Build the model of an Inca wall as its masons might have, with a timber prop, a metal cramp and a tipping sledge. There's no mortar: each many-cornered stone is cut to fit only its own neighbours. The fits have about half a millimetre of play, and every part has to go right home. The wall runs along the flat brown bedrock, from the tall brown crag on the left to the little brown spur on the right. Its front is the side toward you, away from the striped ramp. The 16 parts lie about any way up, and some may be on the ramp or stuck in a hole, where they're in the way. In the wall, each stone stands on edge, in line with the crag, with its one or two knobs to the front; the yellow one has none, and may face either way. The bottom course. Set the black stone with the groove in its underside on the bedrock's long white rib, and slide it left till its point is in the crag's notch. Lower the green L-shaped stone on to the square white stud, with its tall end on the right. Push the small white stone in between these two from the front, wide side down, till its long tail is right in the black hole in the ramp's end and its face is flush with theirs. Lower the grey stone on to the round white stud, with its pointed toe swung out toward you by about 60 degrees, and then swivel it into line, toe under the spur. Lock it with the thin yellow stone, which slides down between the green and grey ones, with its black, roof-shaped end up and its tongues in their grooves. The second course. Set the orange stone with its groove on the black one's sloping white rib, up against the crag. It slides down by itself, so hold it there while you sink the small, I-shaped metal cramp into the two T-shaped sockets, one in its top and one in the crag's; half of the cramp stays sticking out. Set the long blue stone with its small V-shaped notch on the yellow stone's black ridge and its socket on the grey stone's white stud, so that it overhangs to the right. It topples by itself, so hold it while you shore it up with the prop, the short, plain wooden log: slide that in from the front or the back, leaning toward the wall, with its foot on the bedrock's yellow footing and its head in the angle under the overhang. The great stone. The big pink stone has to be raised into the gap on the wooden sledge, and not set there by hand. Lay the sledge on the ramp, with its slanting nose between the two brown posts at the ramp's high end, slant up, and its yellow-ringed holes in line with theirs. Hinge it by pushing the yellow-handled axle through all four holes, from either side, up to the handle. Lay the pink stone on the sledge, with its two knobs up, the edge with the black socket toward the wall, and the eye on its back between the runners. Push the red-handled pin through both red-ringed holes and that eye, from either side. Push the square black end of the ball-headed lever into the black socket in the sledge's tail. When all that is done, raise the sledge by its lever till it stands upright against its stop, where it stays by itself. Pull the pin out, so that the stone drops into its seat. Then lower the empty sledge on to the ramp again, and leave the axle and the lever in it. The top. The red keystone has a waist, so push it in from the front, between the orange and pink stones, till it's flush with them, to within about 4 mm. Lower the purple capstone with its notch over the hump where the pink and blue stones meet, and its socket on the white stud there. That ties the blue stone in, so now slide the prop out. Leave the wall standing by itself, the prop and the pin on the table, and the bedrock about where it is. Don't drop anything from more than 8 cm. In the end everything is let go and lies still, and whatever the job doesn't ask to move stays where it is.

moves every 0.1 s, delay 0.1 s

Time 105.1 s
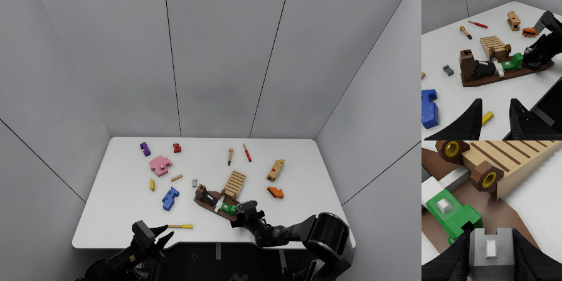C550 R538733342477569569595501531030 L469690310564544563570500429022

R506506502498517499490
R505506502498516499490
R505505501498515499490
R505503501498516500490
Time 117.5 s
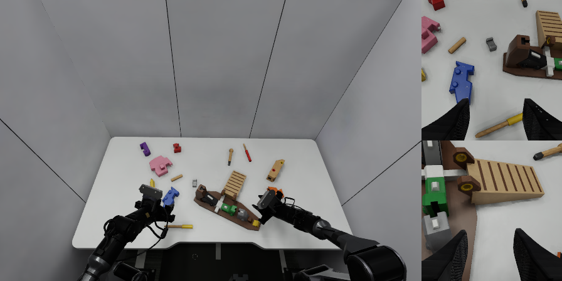C550 R554715346453566559564479574038 L463692334533573560591491460046

R508471503511507501500 L489509531492489503500
R510470500511508501500 L487511532492489503500
R513467497511510502500 L485514534491487503500
R512469496510509502500 L485513532492488503500
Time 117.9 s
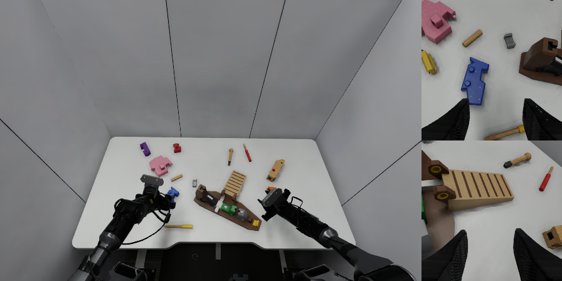C550 R560707348462559571571470563038 L460697344523581554596491473046

R515472490507510503500 L483517532492488503500
R519474485505511503500 L481520532492488503500
R519476483504511504500 L481520531492488503500
R513478479503509507500 L480522530493488503500
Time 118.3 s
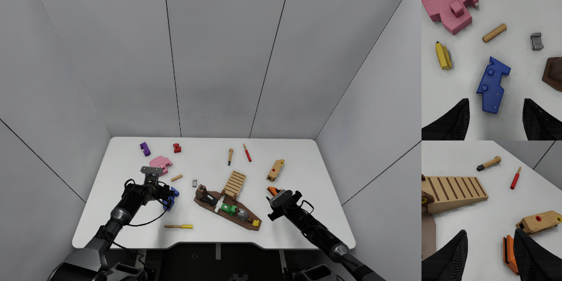C550 R568698345473554580579465550038 L455704353513588546599492487046

R507479476503506510500 L479524529493488503500
R503479474503504511500 L478526529492488503500
R499484470501500512500 L477528528492489503500
R496489467499497512500 L476529526493489502500
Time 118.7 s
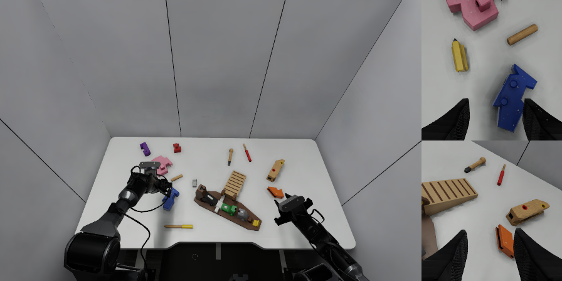C550 R572693339478551583586470541038 L449712360505592539600495499046

R493492465498496512500 L475531523493489502500
R488494463498492513500 L475531521493489503500
R485495463498490513500 L477529519494490503500
R484496467499489511500 L480525516495491502500
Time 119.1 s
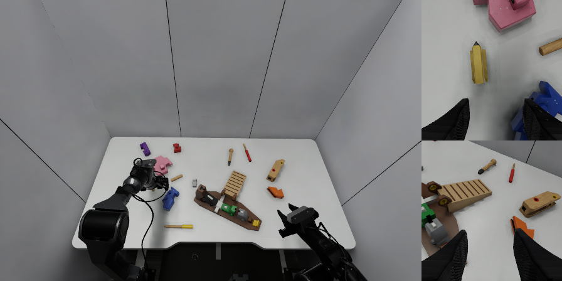C550 R571690328471550582589483542038 L442723367499595530599498512046

R487496476500491509500 L485517512497494501500
R488495481501492507500 L491508508499497501500
R489495484502492506500 L495503506
R489494485502492506500 L497500505
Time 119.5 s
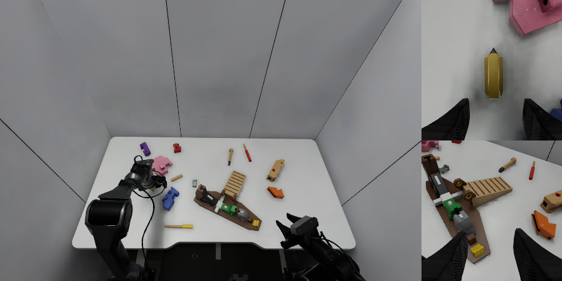C550 R567691318460550577586493550038 L437729370495597524598500519046

R490495487502493506500 L498500504
R491494489502495506500 L498500504
R492494490502495506500 L498500504
R491494491502495505500 L498500504
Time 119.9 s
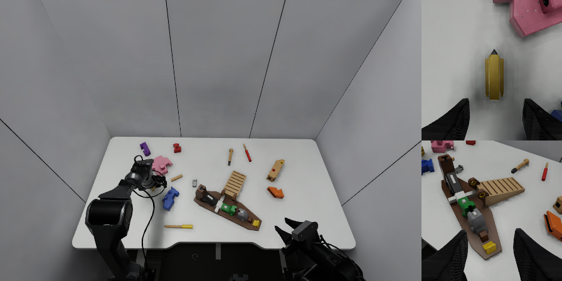C550 R565691314453549574583496555038 L437729370495597524598501519046

R492495491502495505500 L498500502
R492495492503496504500
R494494494503497503500
R495494497503498502500
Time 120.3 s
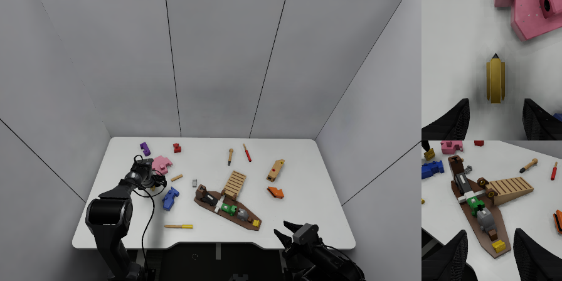C550 R564691311449548572581500558038 L436729371494597525598501519046

R496494499503498502500
R497493500504498503500
R498493501504499503500
R498492501504499503500
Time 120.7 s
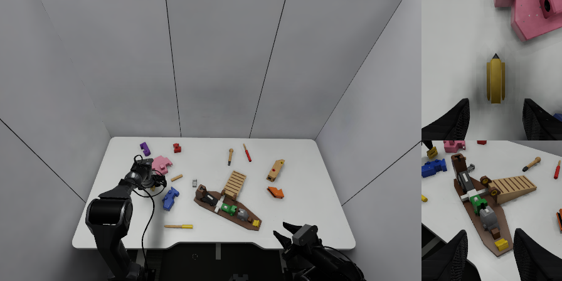C550 R563691310448548571581500559038 L436729371494597525598501519046

R498493502504500502500
R499495502503500501500
R499497501
hold
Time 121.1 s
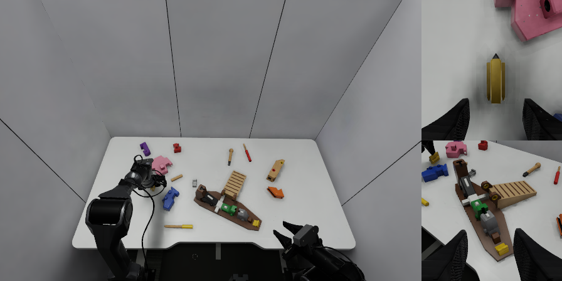C550 R563690311447546572580499559038 L436729371494597525598501519046

hold
hold
hold
hold
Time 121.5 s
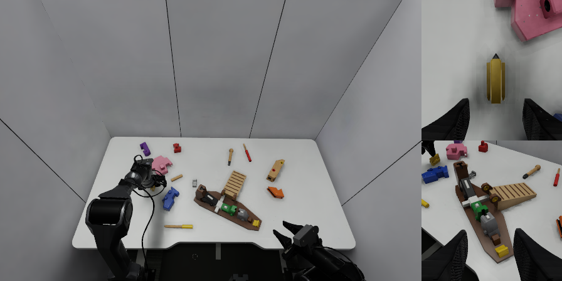C550 R562689311447545572580499559038 L436729371494597525598501519046

hold
hold
hold
hold
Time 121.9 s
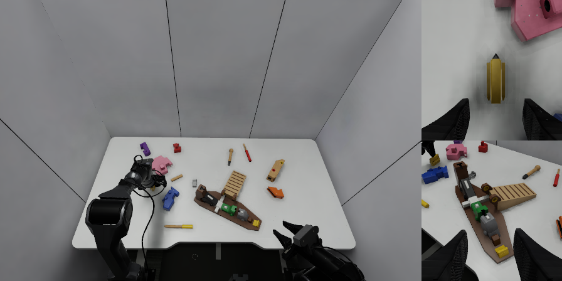C550 R562689311447545572580499559038 L436729371494597525598501519046

L500509503
L499517505
L499515504
L499515503
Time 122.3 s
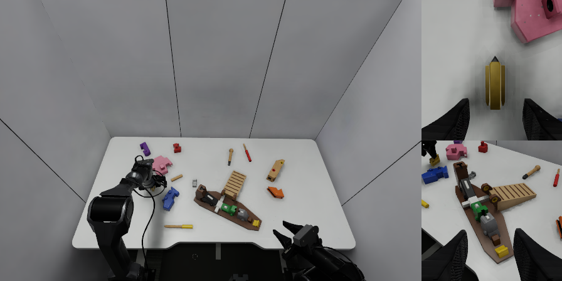C550 R562689311447545572580499559038 L436732372494597525598501519046

L499514503
L499515502
L499511500
L499509500
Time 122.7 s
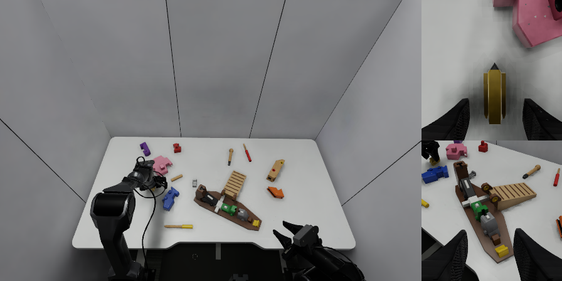C550 R562689311447545572580499559038 L436736374494597525598501519046

L499509500
L499510500
L499510500
L499510501
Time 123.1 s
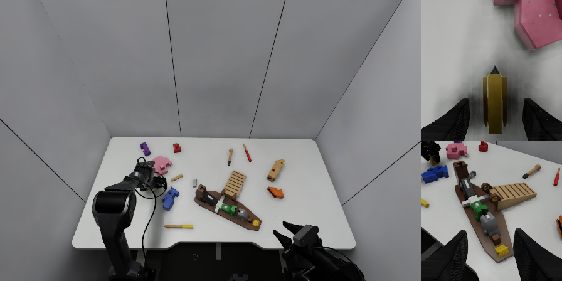C550 R562689311447545572580499559038 L436739374494597525598501519046

L499507500
L499504499
L500502499
hold
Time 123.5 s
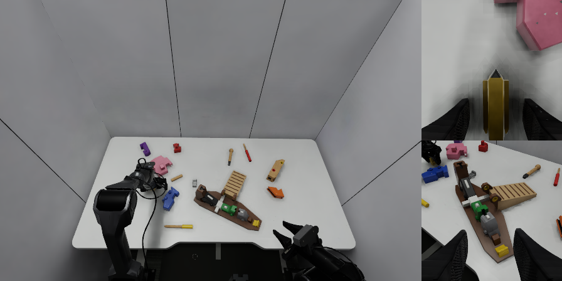C550 R562689311447545572580499559038 L436741375494597525598501519046

hold
L500502498
L500501499
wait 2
L500501499500499500460
L500501499500499500460
L500500499500500500470
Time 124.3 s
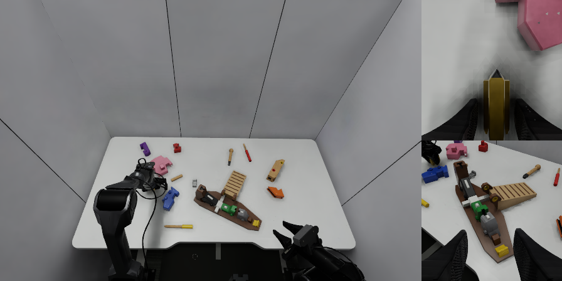C550 R562689311447545572580499559038 L435741375494597525598501520026

L500500500500500500481
L501500500500500500481
L501500500500501500481
L500494500
L499488500
L500482499
L500476500
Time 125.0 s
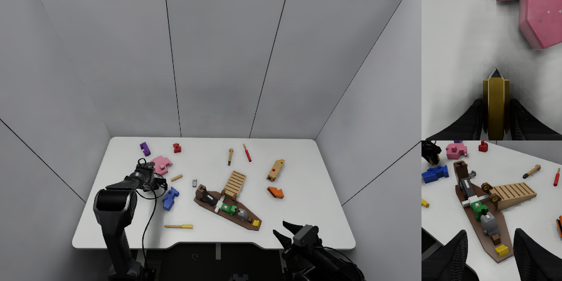C550 R562689311447545572580499559038 L435741374494597525598501520021

L501479503
L501485504
L501489504
L501491504
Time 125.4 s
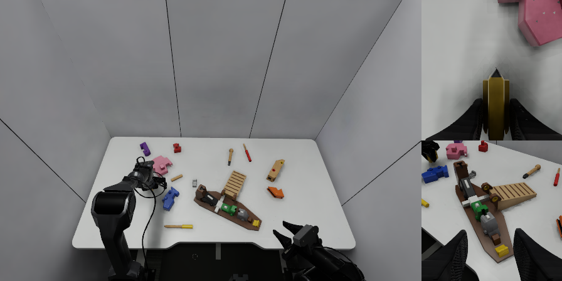C550 R562689311447545572580499559038 L435738373493597523598502519021

L501491504
L501490504
L501492504
L500495503
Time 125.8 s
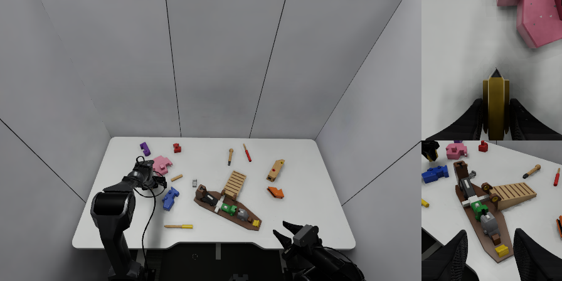C550 R562689311447545572580499559038 L435736374494597524598501519021

L500498501
hold
hold
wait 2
R493487506495499501514 L505487502506503501490
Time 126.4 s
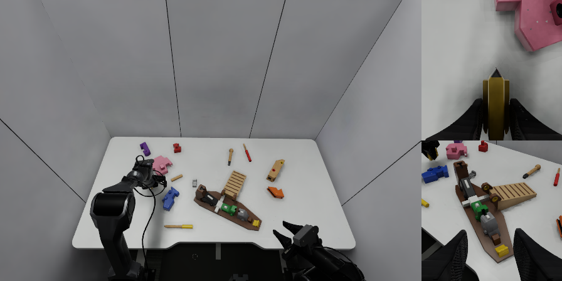C550 R562689311447545572580499559038 L435735374494597525598501519021

R486474512489499502514 L511473503512506501490
R476462524484499504507 L517465505517510501490
R468458532481499505500 L522465506519513502490
R467467534482499504500 L522473506518513502490
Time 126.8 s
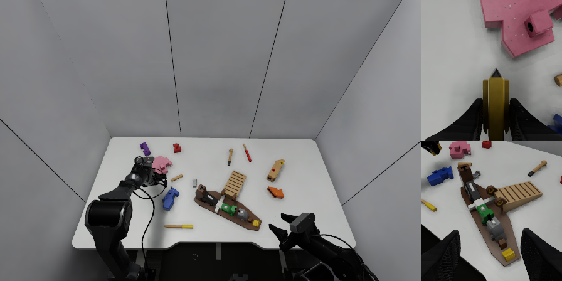C550 R558681316446553565580508560052 L439726376496593537599499514021

R469476533484500503500 L521479506515512502490
R471483530486500503500 L520483506514511501490
R480489520490500502500 L514489504509508501490
R479493521491500502500 L516490504509508501490
